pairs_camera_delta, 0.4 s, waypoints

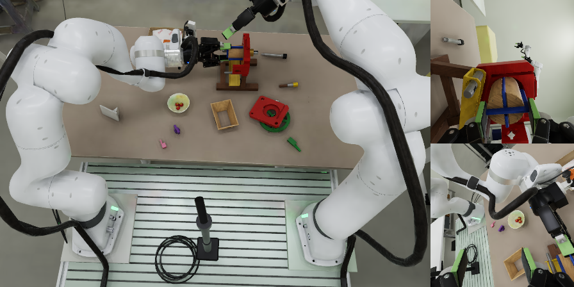R 36 -334 969, -75 53 40, 17 -43 89, 76. L 48 -331 1151, 100 -4 -1, -3 -39 -92, 60. Camera 1076, 1 -38 -92

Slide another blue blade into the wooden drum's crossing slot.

R: position x=+0 y=+0 z=+0 rotation rx=+0.1 ry=+0.1 rz=+0.0 grip=+1 | L: position x=+7 y=+0 z=-1 rotation rx=-0.4 ry=+0.0 rz=+0.0 grip=-41
